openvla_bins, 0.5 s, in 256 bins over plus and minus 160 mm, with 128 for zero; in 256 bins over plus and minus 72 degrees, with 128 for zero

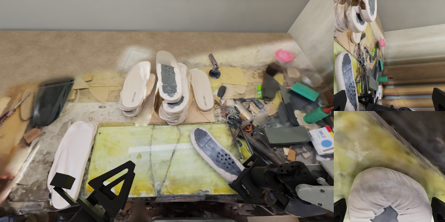R 248 222 534, -20 33 92, -73 58 -37, 89. L -80 132 334, 56 -64 52, 20 -51 -84, 89. Camera 585, 1 -52 -85

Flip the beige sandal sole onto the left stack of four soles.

124 129 128 128 128 128 255 128 128 128 128 128 128 254
